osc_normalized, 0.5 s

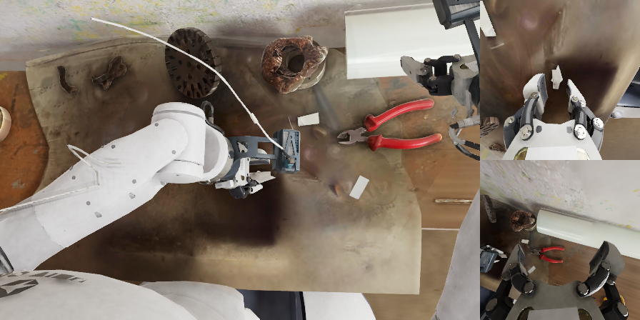R 447 -330 241, 76 24 -60, 29 -96 -1, 126. L 316 -38 22, 1 -29 -96, -100 -4 0, 37. Camera 150 -199 850, 22 22 -95, 5 -97 -22

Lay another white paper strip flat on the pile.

[0.000, 0.000, 0.000, 0.000, 0.000, 0.000, -1.00, 0.006, 0.339, 0.107, -0.001, -0.005, -0.197, 0.39]
